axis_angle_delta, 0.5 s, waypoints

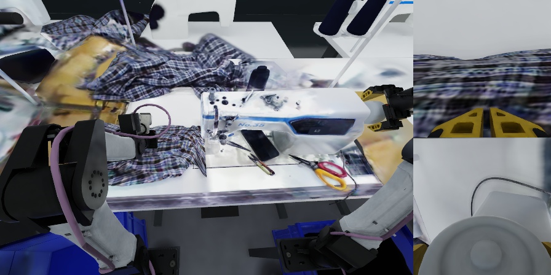R 391 -523 174, 37 11 -92, -93 -1 -37, 94. L 432 282 20, 70 -1 -71, -2 -100 0, 5. Camera 20 83 596, 56 -5 -82, -6 -100 3

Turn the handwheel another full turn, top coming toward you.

right position: 0.0 -0.2 -0.1; rotation: 0.33 0.66 -0.68 1.6; gripper: 9.4
left position: 0.0 0.0 0.0; gripper: 0.5
